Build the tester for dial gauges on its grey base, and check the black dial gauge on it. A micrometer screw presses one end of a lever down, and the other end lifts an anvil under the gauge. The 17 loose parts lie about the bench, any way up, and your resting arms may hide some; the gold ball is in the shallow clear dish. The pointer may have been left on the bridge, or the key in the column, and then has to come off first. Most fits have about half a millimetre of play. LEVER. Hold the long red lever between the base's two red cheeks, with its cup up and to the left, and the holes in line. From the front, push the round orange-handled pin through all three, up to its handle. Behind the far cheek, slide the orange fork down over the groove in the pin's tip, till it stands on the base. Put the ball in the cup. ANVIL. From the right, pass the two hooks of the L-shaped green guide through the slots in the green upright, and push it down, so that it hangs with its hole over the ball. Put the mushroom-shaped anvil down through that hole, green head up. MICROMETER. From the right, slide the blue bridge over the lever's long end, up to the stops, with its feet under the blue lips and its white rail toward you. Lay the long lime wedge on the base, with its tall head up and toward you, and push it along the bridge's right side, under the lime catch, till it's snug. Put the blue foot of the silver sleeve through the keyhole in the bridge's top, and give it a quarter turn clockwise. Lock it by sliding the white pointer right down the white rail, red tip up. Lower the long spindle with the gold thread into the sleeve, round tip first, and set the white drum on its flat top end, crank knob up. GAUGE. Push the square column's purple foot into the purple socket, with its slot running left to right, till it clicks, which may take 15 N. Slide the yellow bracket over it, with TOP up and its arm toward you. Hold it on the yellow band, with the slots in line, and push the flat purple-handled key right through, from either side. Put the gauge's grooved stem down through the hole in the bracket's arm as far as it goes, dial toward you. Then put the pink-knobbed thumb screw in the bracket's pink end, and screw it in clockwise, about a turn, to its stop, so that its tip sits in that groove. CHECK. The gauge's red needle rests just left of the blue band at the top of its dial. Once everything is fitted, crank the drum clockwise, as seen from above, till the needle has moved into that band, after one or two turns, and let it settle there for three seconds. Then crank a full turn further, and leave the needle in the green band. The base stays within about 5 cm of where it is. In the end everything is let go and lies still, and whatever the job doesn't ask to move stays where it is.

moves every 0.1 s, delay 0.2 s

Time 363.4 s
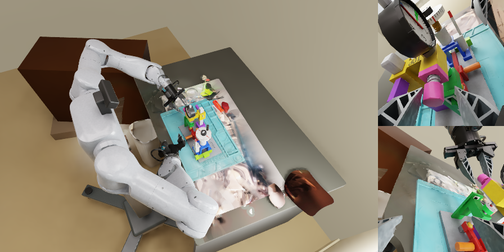C555 R475754407498532595586452518081e501682293 L494747442561543434423552462037e386681481

L505495501492501515500
L505495502492500515500
L504495502492500515500
L504495502492500515500
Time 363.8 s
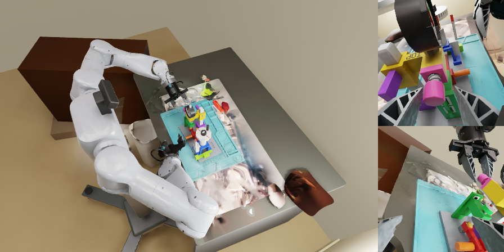C555 R475754407498532595586452518081e501682293 L494747442549549428413526458037e392682482

L504495501492500516500
L504495501492500516500
L504495501493500515500
L504496502493500515500
